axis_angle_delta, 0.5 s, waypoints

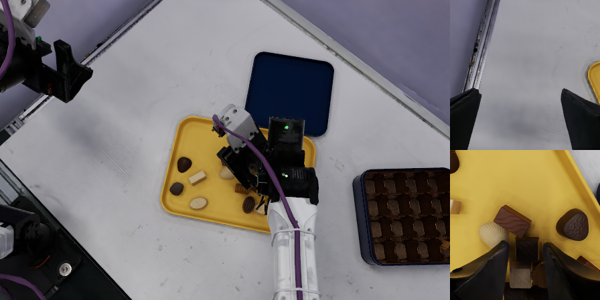R 403 106 29, 1 66 -75, 100 -3 -1, 36. L 293 421 223, 84 17 -51, 20 -98 0, 86. Camera 247 -6 762, 19 20 -96, 68 -73 -2

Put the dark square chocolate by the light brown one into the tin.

right position: 0.0 0.0 -0.2; rotation: -0.38 0.84 -0.38 0.3; gripper: 3.5
left position: 0.0 0.0 0.0; rotation: 0.53 -0.65 -0.55 0.1
